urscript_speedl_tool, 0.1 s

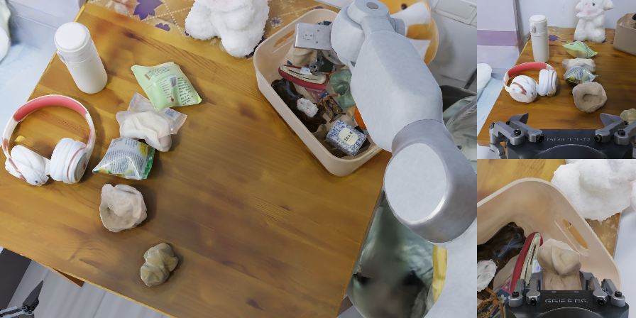R 147 1075 630, -14 89 43, 10 -42 90, 51. L -355 968 173, 24 58 78, 96 0 -29, 102. Camera 1156, 0 94 35, 100 0 0

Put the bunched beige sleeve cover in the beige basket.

speedl(in_tool([0.000, 0.000, 0.000, 0.00, 0.00, 0.00]), a=5) # right
rq_move(226) # right
speedl(in_tool([0.000, 0.000, 0.000, 0.00, 0.00, 0.00]), a=5) # left
rq_move(0) # left
